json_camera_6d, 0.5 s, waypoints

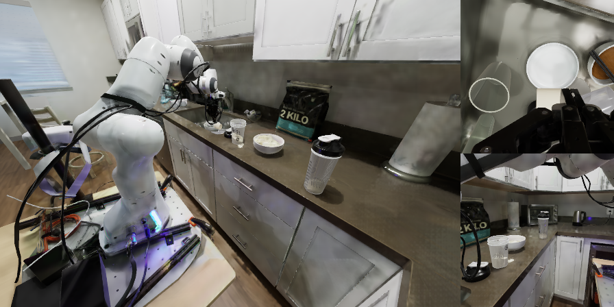R -121 -247 1181, 2 81 59, -83 -31 46, 3. Camera 628, 1 -86 -51
{"arm": {"position": [-0.121, -0.247, 1.181], "rotation": [-0.558, 0.497, -0.664, -0.830, -0.311, 0.463], "gripper": 0.003}}

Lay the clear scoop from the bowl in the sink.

{"arm": {"position": [-0.119, -0.181, 1.250], "rotation": [-0.568, 0.510, -0.646, -0.823, -0.325, 0.466], "gripper": 0.000}}
